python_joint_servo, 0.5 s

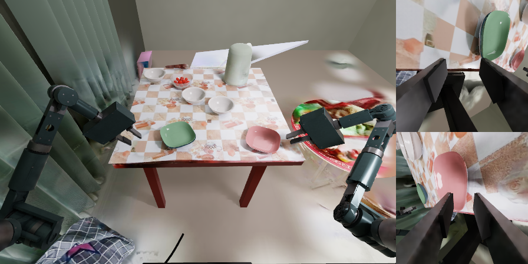R joints -63 85 128 -83 32 115 -2, 614 -388 76, 25 62 -74, -28 -69 -67, 26. L joints -117 -84 110 -103 -38 102 -52, 590 246 106, 18 -48 -86, 25 -83 51, 43. Torso joints 0. Base. Camera 106 1 655, 69 -1 -73, -1 -100 0
right.servo_j([-1.100, 1.480, 2.237, -1.447, 0.550, 2.006, -0.028])
right.gripper.move(0.026)
left.servo_j([-2.050, -1.473, 1.924, -1.790, -0.666, 1.777, -0.911])
left.gripper.move(0.043)
torso.move(0.000)
base.move(0.000, 0.000, 0.000)

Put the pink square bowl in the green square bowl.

right.servo_j([-1.104, 1.495, 2.250, -1.416, 0.560, 1.964, -0.039])
left.gripper.move(0.044)
